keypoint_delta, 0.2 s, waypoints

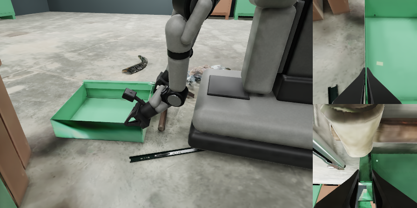R -4 473 970, -57 82 8, -10 3 -99, 25. L -110 444 630, -78 61 12, 12 -4 99, 3. Camera 543, 0 50 87, 100 0 0

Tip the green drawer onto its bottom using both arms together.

R497499504498499491499499511 L505504502498500492499500501
